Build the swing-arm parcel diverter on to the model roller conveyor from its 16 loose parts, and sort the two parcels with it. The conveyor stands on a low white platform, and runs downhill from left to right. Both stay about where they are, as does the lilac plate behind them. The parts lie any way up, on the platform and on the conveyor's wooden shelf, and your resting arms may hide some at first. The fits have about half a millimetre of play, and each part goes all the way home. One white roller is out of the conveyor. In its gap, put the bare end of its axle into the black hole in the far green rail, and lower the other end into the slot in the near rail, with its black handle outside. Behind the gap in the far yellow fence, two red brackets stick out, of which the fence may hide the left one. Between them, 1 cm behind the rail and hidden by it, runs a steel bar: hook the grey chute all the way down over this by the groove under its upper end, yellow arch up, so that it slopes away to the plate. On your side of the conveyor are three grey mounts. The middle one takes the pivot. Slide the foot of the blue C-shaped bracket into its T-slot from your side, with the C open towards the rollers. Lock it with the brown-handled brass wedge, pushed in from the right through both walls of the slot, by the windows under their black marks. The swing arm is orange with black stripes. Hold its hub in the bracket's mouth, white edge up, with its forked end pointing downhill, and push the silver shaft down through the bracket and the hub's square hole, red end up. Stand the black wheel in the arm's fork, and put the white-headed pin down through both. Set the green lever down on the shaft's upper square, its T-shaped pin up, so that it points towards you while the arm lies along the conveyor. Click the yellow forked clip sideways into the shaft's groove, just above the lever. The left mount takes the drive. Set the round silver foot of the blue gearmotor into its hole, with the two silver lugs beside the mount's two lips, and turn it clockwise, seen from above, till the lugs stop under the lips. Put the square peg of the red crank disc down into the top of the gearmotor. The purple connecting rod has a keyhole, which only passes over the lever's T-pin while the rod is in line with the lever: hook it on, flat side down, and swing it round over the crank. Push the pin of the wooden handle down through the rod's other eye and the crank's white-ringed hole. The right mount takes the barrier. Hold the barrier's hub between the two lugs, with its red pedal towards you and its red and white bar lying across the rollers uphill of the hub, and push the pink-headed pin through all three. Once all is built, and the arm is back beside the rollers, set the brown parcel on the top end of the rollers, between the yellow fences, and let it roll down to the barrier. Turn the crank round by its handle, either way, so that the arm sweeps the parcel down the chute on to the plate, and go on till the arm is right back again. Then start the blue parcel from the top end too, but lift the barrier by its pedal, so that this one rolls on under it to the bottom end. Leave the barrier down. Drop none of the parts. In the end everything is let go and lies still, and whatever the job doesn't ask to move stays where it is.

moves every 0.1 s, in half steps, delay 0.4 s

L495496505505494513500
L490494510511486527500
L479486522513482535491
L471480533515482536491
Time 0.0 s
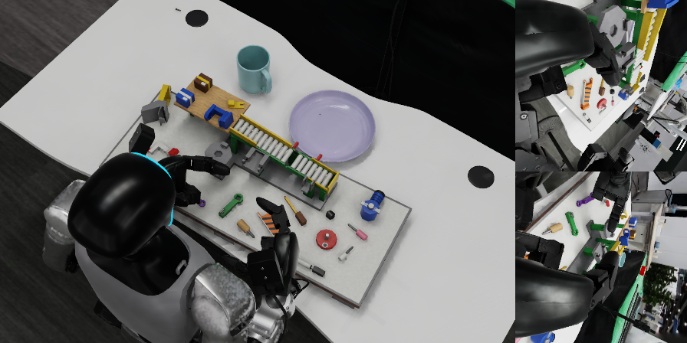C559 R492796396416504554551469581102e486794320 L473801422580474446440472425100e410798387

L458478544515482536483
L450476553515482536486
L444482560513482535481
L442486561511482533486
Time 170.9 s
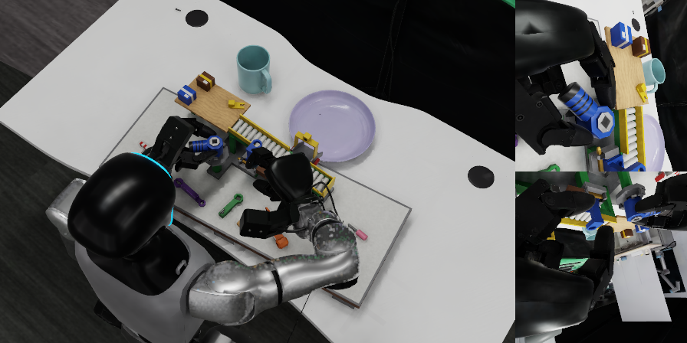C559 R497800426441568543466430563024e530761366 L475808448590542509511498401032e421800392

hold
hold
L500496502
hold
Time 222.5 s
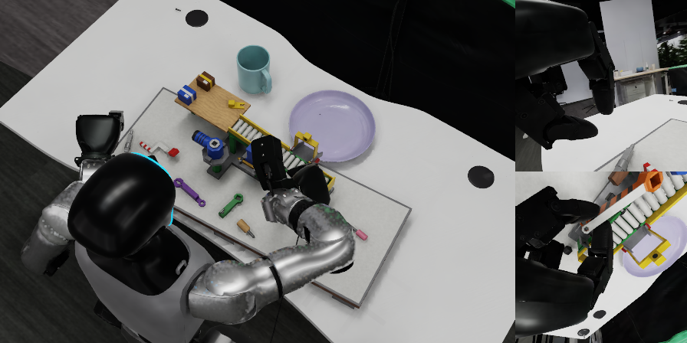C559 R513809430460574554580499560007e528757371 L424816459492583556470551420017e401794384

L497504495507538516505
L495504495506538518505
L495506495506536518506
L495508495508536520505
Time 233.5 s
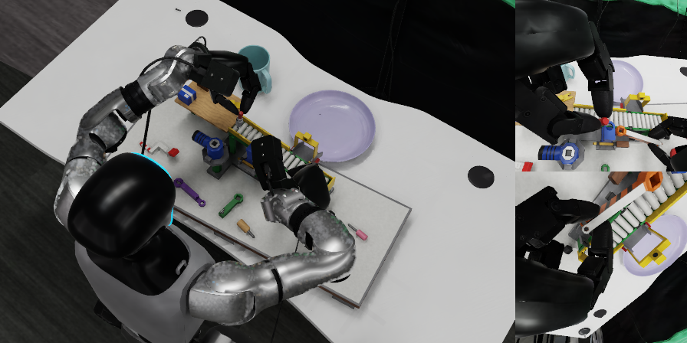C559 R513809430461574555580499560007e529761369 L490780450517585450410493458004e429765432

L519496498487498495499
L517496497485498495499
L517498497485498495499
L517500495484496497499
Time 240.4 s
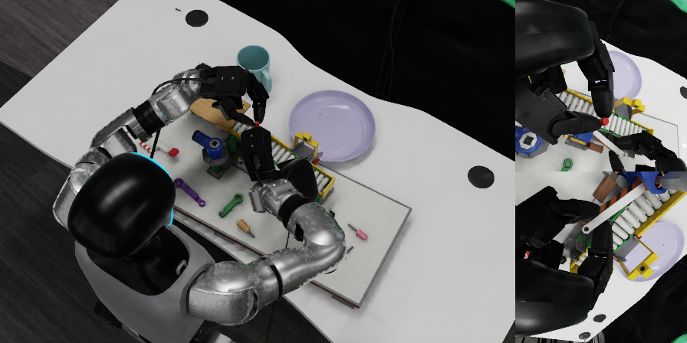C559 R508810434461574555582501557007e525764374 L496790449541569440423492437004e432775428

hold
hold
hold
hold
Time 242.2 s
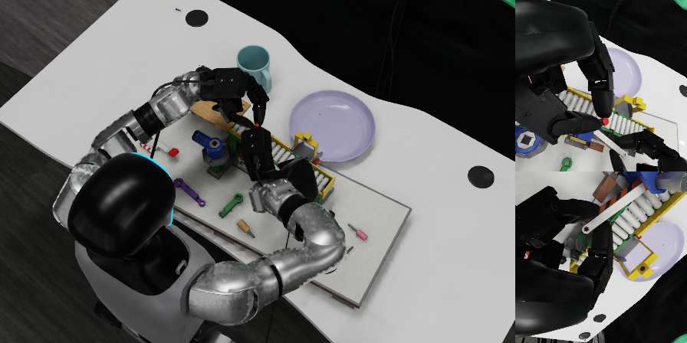C559 R508810434461574555582501557007e525764374 L496791449542567439422491438004e432776427

hold
L500504498
L500506498
L500506500
L502506500
L502510500
L500514500
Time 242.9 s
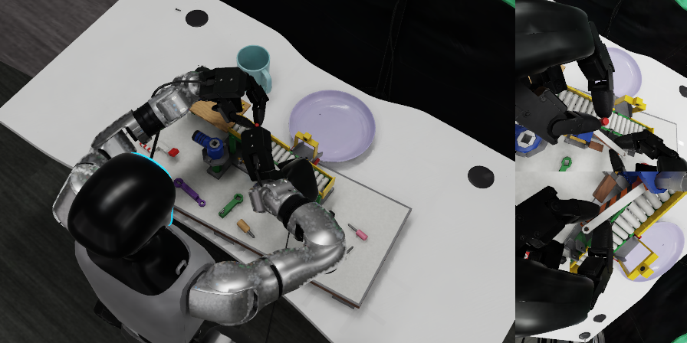C559 R508810434461574555582501557007e525764374 L496791449542566438423491437004e432776427

L500514500
L502514500
L502512500
L500510498
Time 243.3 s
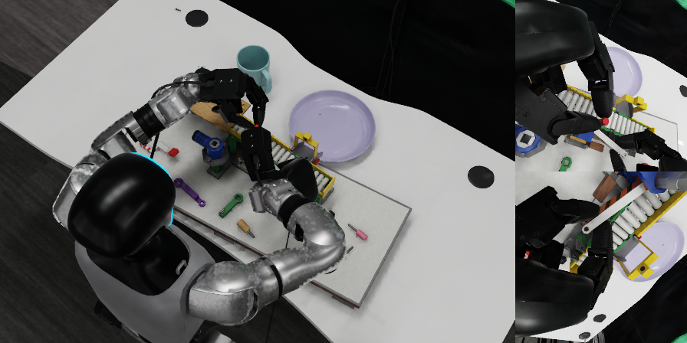C559 R508810434461574555582501557007e525764374 L496792449542566438423491437004e432777427

L500506498
L500504498
L500504498
L500504498
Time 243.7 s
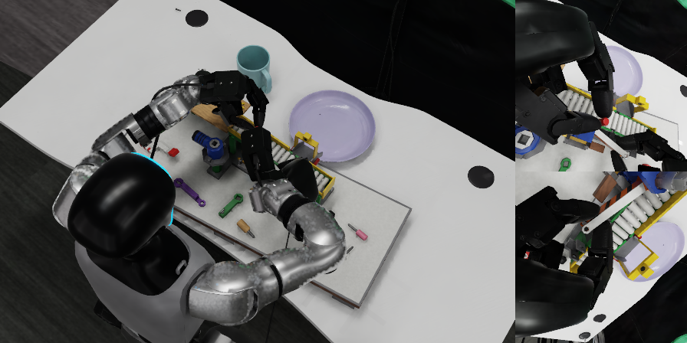C559 R508810434461574554582501557007e525764374 L497794449543566438423492437004e432777427

L500504498
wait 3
R500498500500500500514
R500498500500500500511
R500498500500500500508
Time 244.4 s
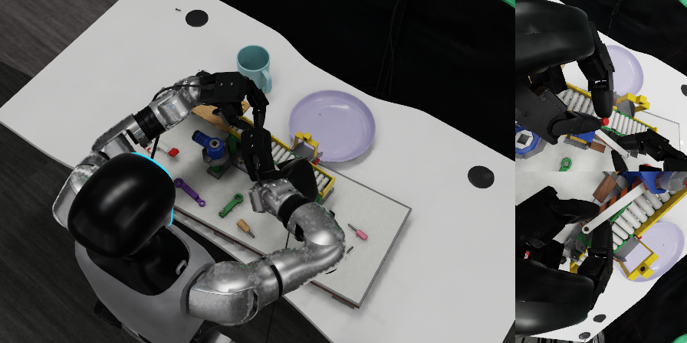C559 R508810434461574554582501557007e525764374 L497794449543566438423491437004e432777426

R500500498500500500505
hold
hold
hold
hold
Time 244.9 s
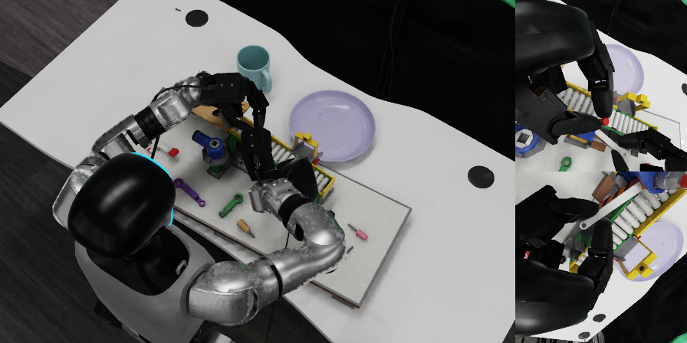C559 R508810434461574555582500557009e525764374 L497795448542566438422491438004e432778426

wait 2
L500500502499500496499
L498500502497500493499
L500502502497500493499
L500504500
L500506498
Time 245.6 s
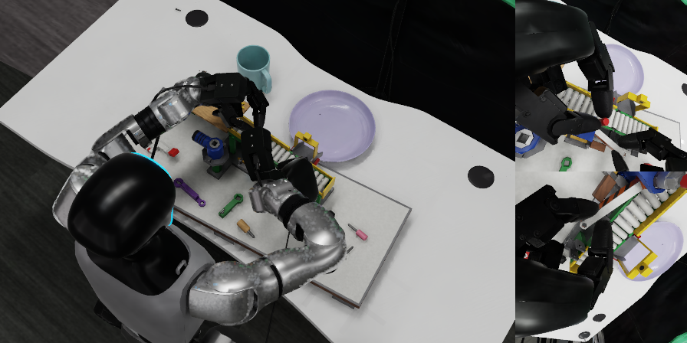C559 R508810434461574555582500557009e525764374 L497795448542566438422491438004e432778426

L500506498
L500510498
L500514498
L500512498
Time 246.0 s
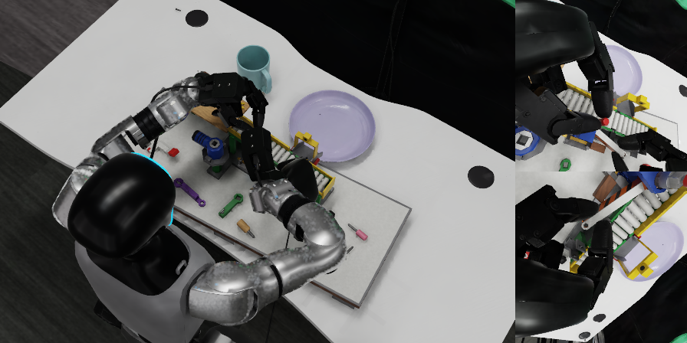C559 R508810434461574555582500557009e525764374 L496795449544565438422493438004e432778426

L500508498
L500506500
L500506500
L500504500
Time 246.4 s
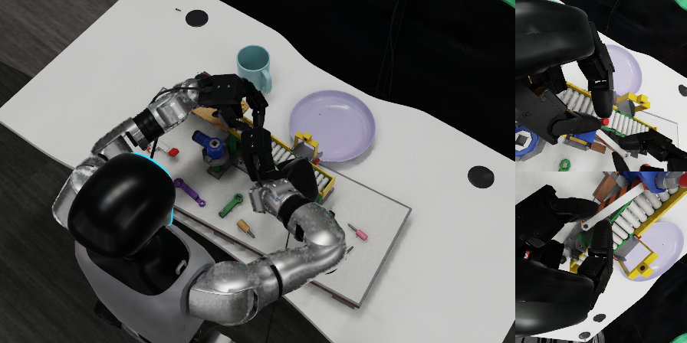C559 R508810434461574555582500557009e525764374 L496796449544565438422493438004e432779426

hold
hold
hold
L500506498
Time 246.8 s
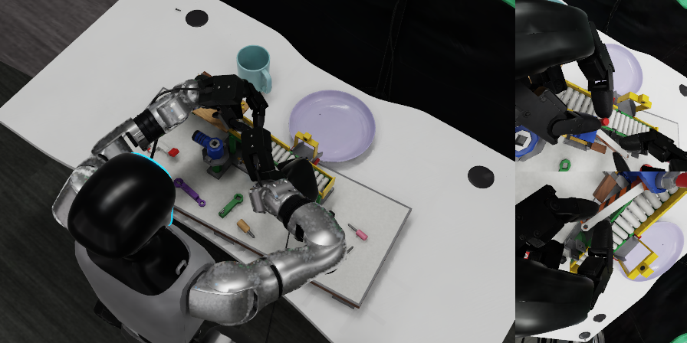C559 R508810434461574555582500557009e525764374 L496797449544565438422493438004e432779426

L500508498
L500510500
L500508500500500498499
L500506500
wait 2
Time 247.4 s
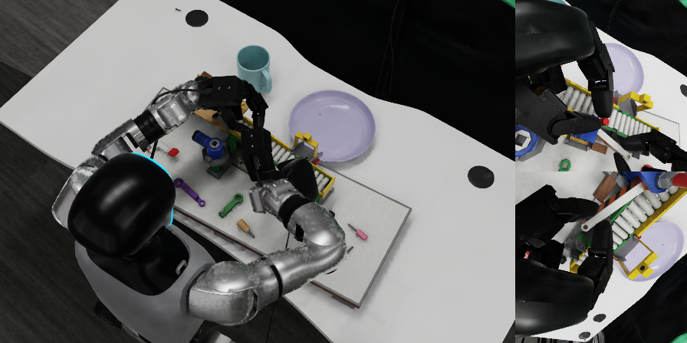C559 R508810434461574555582500557009e525764374 L496798449544564438422493437004e432779425

hold
hold
hold
hold
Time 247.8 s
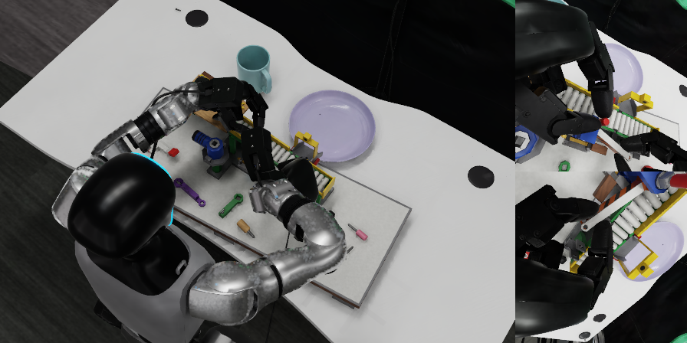C559 R508810434461574555582500557009e525764374 L497798449545564438422494437004e432780425

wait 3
L498502498498500500523
L498502498498500500523
L500502500500500500517
L504492501502502498512
L504490501502502498509
L504490501502502498507
L502494500502502498506
L500496500502500498505
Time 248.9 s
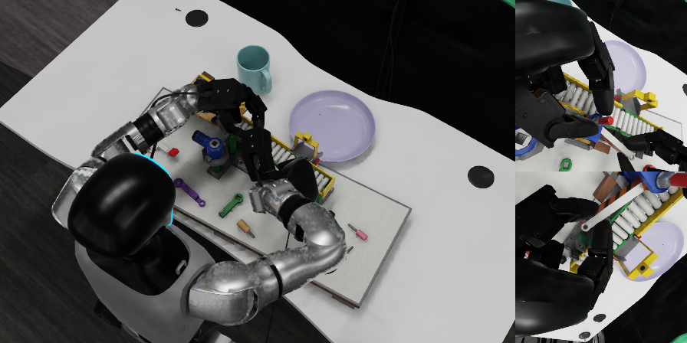C559 R508810434461574555582500557009e525764374 L496800449545564437423492437015e431780425

L500498500500500500505
L500498502500500500505
L497502504500498502505
L500500502500500500505
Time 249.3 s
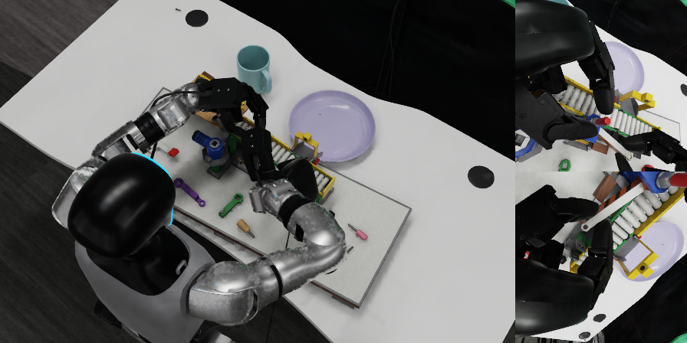C559 R508810434461574555582500557009e525764374 L496799449545564437422494438017e432780425

L500500500500500500505
L500500500500500500505
L500500500500500500505
R500500500500500500514
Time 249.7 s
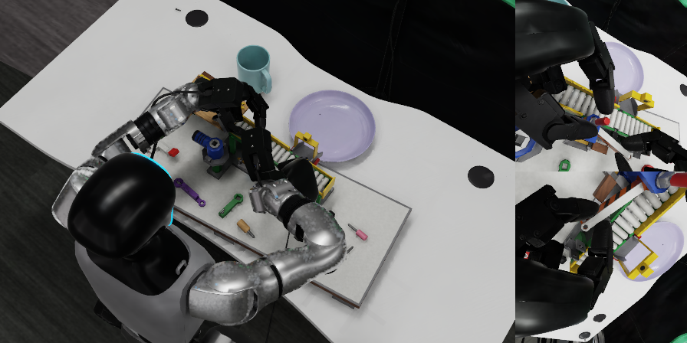C559 R508810434461574555582500557009e525764374 L496799449545564437422493438017e432780425

R500500500500500500514
R500500500500500500512
R500500500500500500508
R500500500500500500507
R500500500500500500506
R500500500500500500505
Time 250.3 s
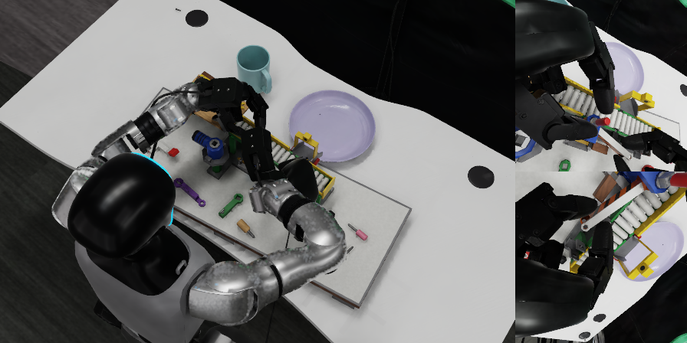C559 R508810434461574555582500557016e525764374 L496799449545564437422493438018e432780425

R500500500500500500505
R500500500500500500505
R500500500500500500505
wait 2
R500492500 L497494505
R502484498 L492488511
R503466495 L483478521
R503452495 L478470528
R509454488495488495506 L486478519
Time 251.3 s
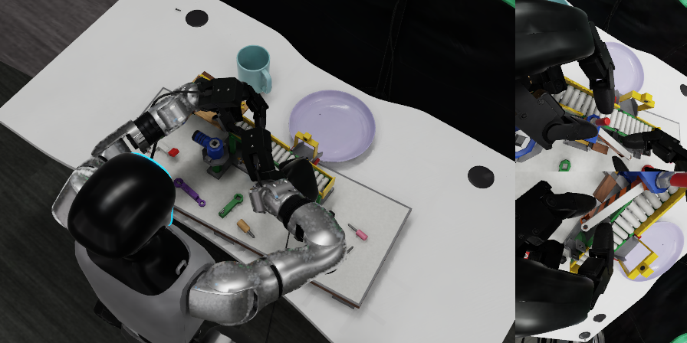C559 R508810434462574555582500557019e525764373 L496799449545564437422493438018e432780425

R512464482490476488506 L494490509
R525476468487468483513
R533484458486466481512
R546498448484466478517
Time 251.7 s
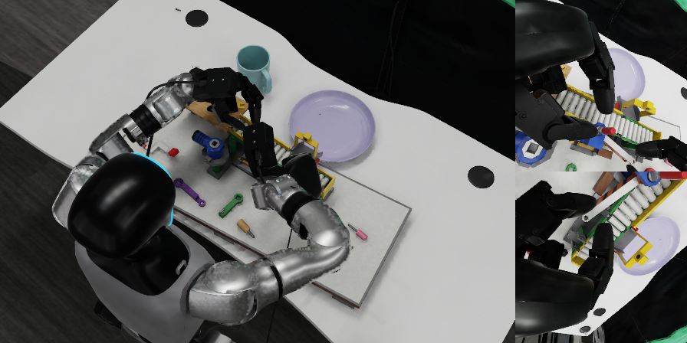C559 R510804433462575555582500558019e527760372 L493795452545565438422494437018e431777427

R548508445484464480515
R533510462489474485512e513494460
R530520465493476486516e509502465
R536532463493476486514
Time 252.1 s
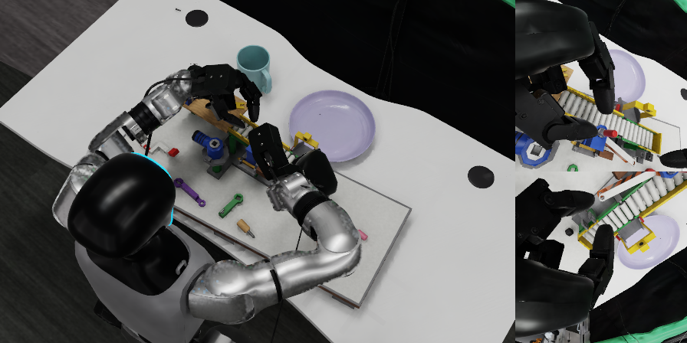C559 R515799427461581543571497571026e530753366 L493794453545564438422493438018e431777427

R540530464493478486511
R534546464490476488515
R534556466490476488513
R538558465491480486511
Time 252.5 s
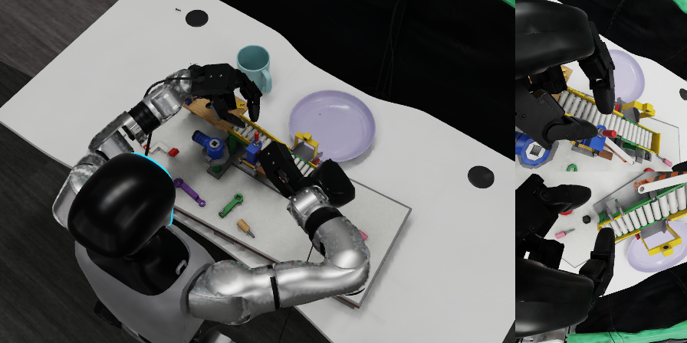C559 R524802418463588530557496582038e533751358 L493794453545564437422493438018e431777427

R533558470493480486512
R527554477492482488511
R522550482494484491509
R515542485493486492507
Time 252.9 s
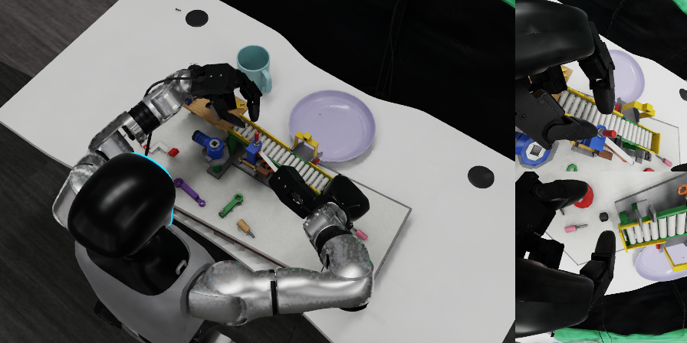C559 R529809413466591521546497589045e534752354 L493794453545564437422493438018e431777427

R513528488495492493506
R510524490495492493505
R506524491495492495505
R506524493495492495505
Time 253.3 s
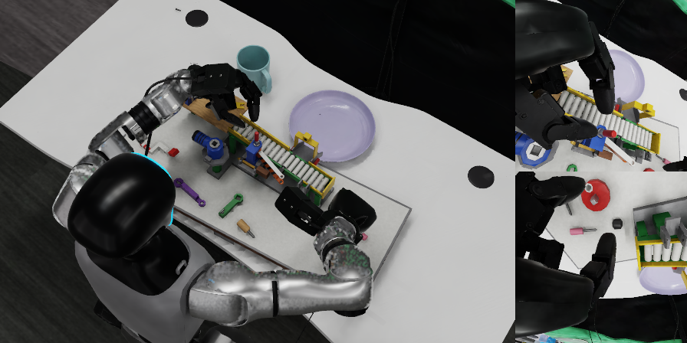C559 R533819409470594514536498593051e534756354 L493794453545564437422493438018e431777427

R506522493495494495505
R506522491495494495505
R506522491495494497505
R506522491495494497500
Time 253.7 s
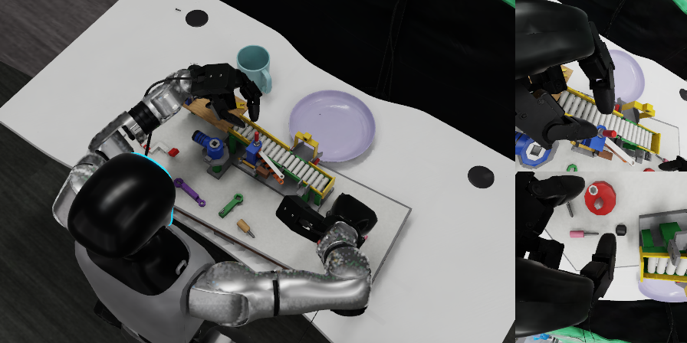C559 R534822408472595511531498595052e533758354 L493794453545564437422493438018e431777427

R506516493
R506510493
R503506495
R501506494
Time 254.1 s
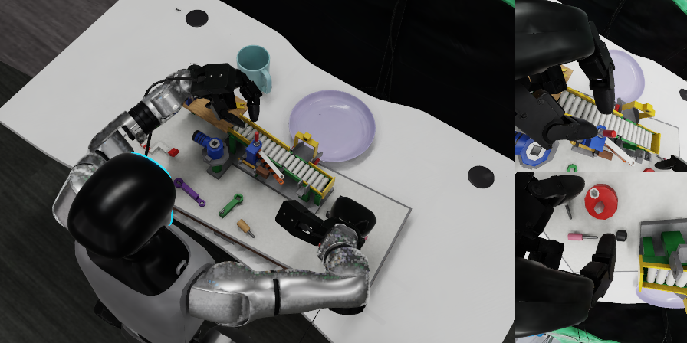C559 R534825408474596508527499596053e533759355 L493794453545564437422493438018e431777427

R504506493
R504506493
R503504495
R501502496
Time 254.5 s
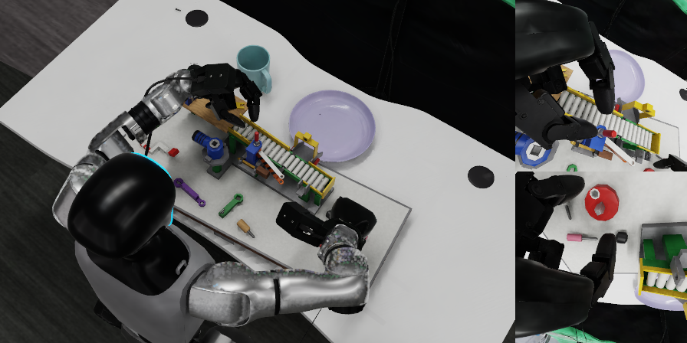C559 R534826408475596508526499597053e533760356 L493794453545564437422493438018e431777427

hold
hold
hold
R498510502
R496518501
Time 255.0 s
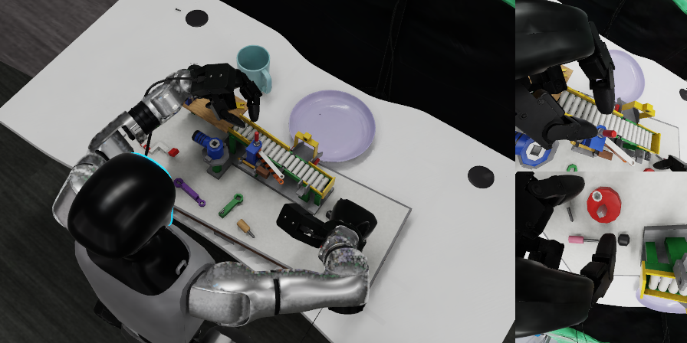C559 R535827407475597507526500597053e533760356 L493794453545564437422493438018e431777427

R498518502
R499512504
R497512504502500500500
R497512504
R497510505
R497510505
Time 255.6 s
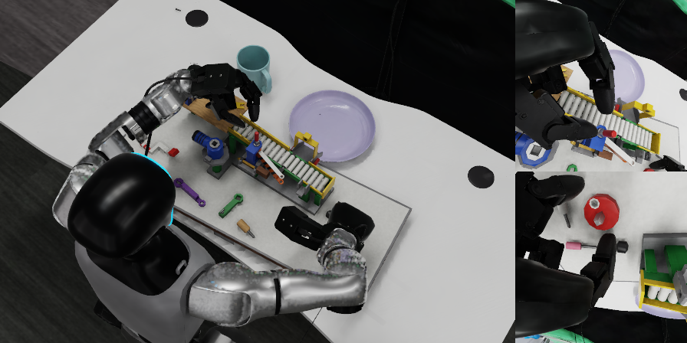C559 R534829407475597506526501597053e532762357 L493794453545564437422493438018e431777427

R499508504502500500493
R499508504502500500493
R500508502500500500460
R498506502500500498460
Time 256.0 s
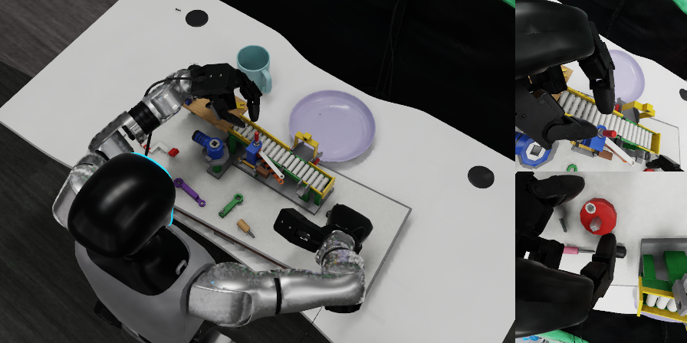C559 R533832407474596506526501597053e532763357 L493794453545564437422493438018e431777427

R498506502500500498460
R498506502500500498460
R497506504500500498461
R498506502500500498461
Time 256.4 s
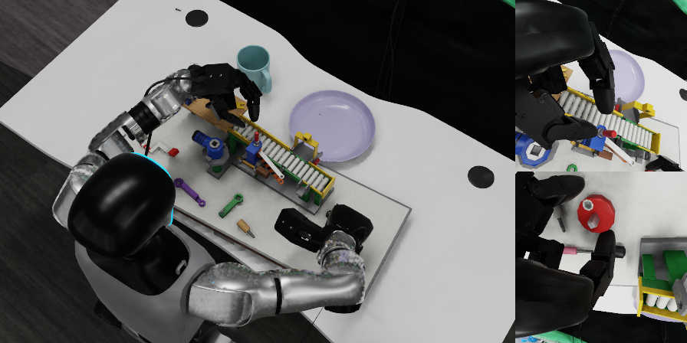C559 R533832407473596506526501597044e532764357 L493794453545564437422493438018e431777427

R498506502500500498461
R498506502
R498506502
R497506504
R497506504
R498506502
R498506502
R495506503
R498506502
R498506502
R498506502
R498506502
R498506502
R498506502
R498498502 L497498495514500493505
R496490501 L496494491528498483505
R496470501 L490484480539498478511
R499452504 L488474471542498476511
R495458503509504516490 L484464462544498477516
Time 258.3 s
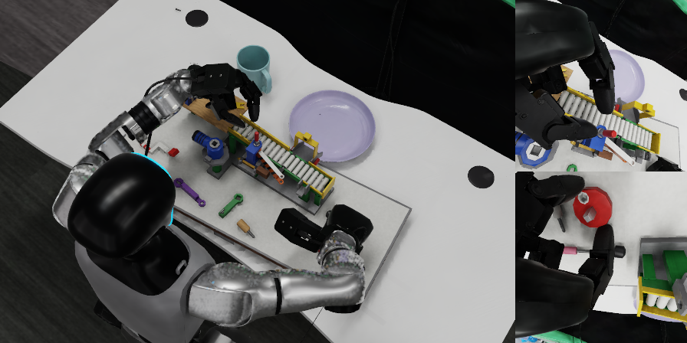C559 R533832407473596506526501597043e532763357 L493794453546564439422495437018e429778426

R487472501514506532490 L480460457544498477514
R481470510522506541490 L477456452544498477518
R480464518524508540490 L476456450542498474515
R475458521526508540490 L474456448542496474518
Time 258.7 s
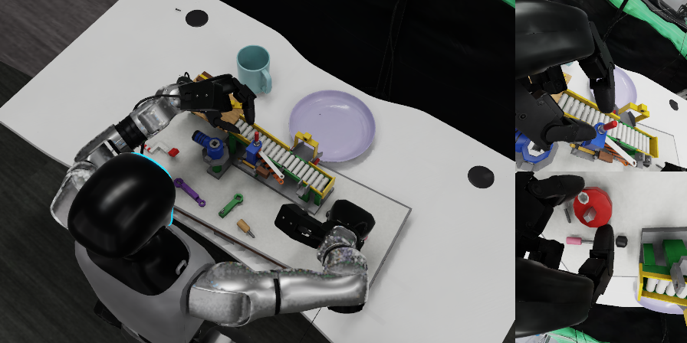C559 R534827407474596507526500597043e533760356 L491793449554569452424516437023e423783423

R471454522526508542490 L475456446542496474515
R466450526526510542490 L480458449544496477518
R464448527526510542490 L484464452544498477515
R457444528524510542490 L492476460542498476514
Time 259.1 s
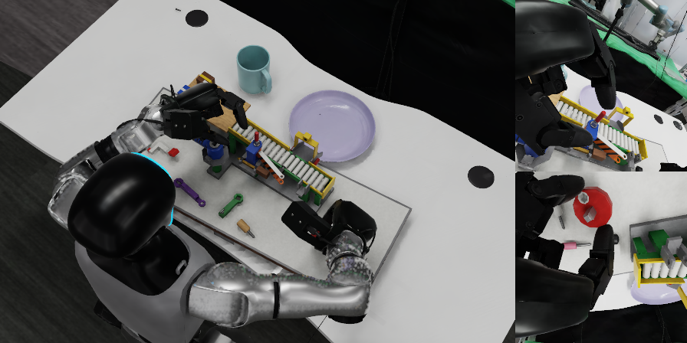C559 R531823407454587518530497595043e533760352 L486786441564570470429541443035e414787416

R451442529525508544490 L498486461541498478511
R449440528525508544490 L514500470539498478509
R449440530525508544490 L525512477539498478507
R448438532526510542490 L519518486525498487506
